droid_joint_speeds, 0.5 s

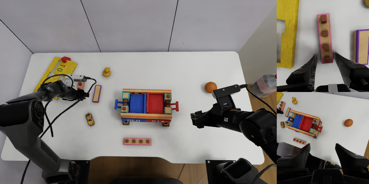R joints 28 52 -46 1 60 15, 192 -203 239, 39 25 -89, 26 -95 -15, 82. L joints 10 111 -53 -12 21 24, 361 355 13, 26 -2 -97, -6 -100 0, 55. Camera 12 8 854, 40 3 -92, 0 -100 -4

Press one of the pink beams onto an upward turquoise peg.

[0.00, 0.00, 0.00, 0.00, 0.00, 0.00, 0.19, 0.00, -0.01, -0.01, 0.03, 0.03, -0.03, 1.00]
